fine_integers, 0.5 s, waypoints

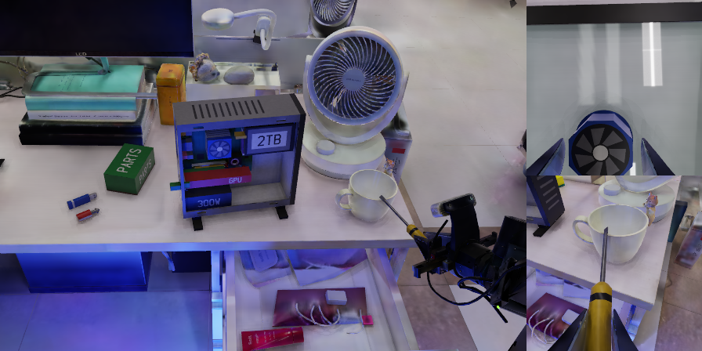R 366 -303 87, 78 46 -42, 51 -86 0, 18. L 425 670 37, 35 7 -94, 15 -99 -1, 58. Camera -246 -40 699, 77 4 -64, 9 -99 5
36556,-30303,8731,-23405,-6479,-15033,1758,42478,67036,3654,-30436,-2325,-5552,5828

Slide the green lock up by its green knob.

36538,-30296,8719,-23408,-6473,-15021,0,41208,63971,7329,-30807,-3322,-6387,5952
